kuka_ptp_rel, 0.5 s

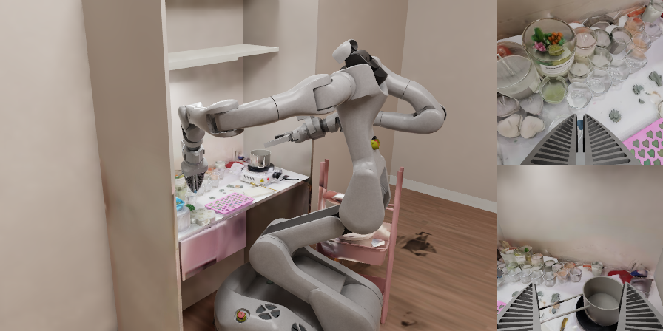R joints -143 4 8 -166 6 -25 6, 353 -262 205, 92 -1 -38, -2 -100 -2, 119. L joints -5 40 87 -87 -87 57 1, 579 35 65, 22 -39 -89, -71 -69 13, 9. Camera -301 1666 836, 35 -87 -34, -93 -37 0

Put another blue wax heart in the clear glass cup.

R: GRIP(119.0)
L: PTP_REL {A1 -0.32, A2 -0.38, A3 0.18, A4 0.77, A5 0.41, A6 0.14, A7 -0.54}
L: GRIP(4.4)
